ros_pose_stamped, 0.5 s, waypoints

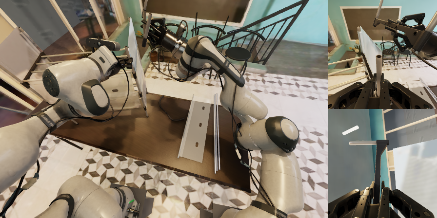R 696 221 644, 31 88 37, -6 41 -91, 20. L 566 282 547, 89 -19 -41, -21 -98 -1, 14. Camera 68 6 912, 54 15 -83, 16 -98 -7
right_pose: {position: {x: 0.6958, y: 0.2209, z: 0.6436}, orientation: {x: -0.542, y: 0.146, z: -0.061, w: 0.826}}
right_gripper: {position: 0.0197}
left_pose: {position: {x: 0.5663, y: 0.2819, z: 0.5469}, orientation: {x: 0.836, y: -0.092, z: 0.538, w: 0.056}}
left_gripper: {position: 0.0137}

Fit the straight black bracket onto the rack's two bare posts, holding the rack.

right_pose: {position: {x: 0.7013, y: 0.2603, z: 0.6763}, orientation: {x: -0.551, y: 0.151, z: -0.065, w: 0.818}}
right_gripper: {position: 0.0002}
left_gripper: {position: 0.0004}
